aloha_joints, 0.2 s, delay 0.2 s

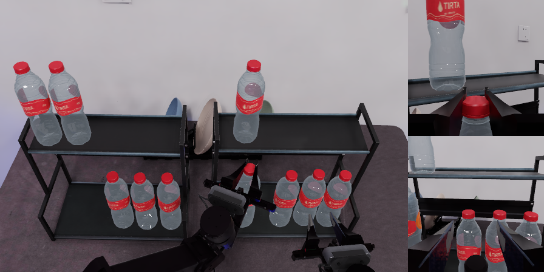R joints 5 43 23 23 0 0, 320 -275 283, 99 11 4, 11 -99 0, 47. L joints -52 121 89 50 -27 9, 432 -122 329, 88 -39 27, -41 -91 -1, 22. Camera -129 -7 1030, 68 0 -73, 0 -100 1
[-0.901, 2.119, 1.551, 0.876, -0.474, 0.157, 0.24, 0.084, 0.755, 0.401, 0.409, -0.005, -0.003, 0.51]

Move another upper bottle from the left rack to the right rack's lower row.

[-0.866, 2.452, 1.837, 0.928, -0.407, 0.135, 0.11, 0.084, 0.755, 0.401, 0.409, -0.005, -0.003, 0.52]
